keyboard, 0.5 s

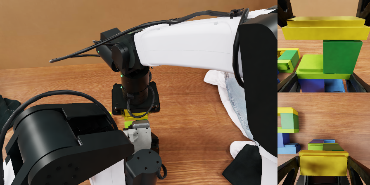R -21 423 399, -3 96 29, 100 1 7, 61. L -23 493 389, -9 8 99, 100 1 9, 61. Camera 543, -2 66 75, 100 3 0

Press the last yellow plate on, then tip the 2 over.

R> f11 s1 k1 l1 x11 L> x10
